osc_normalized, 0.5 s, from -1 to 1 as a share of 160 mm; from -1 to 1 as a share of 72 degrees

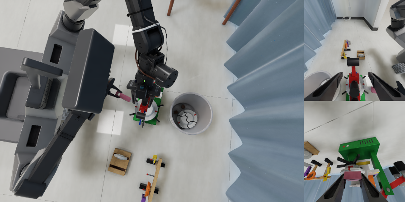R 162 59 240, 72 -22 -66, 30 95 2, 26. L 314 -3 478, -7 -62 -78, -99 11 0, 56. Camera 365 -89 1080, -2 16 -99, 99 15 0

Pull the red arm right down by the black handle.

[0.004, -0.022, -0.073, -0.004, -0.010, -0.016, 1.00, 0.007, -0.067, 0.008, -0.011, 0.006, 0.024, -0.19]
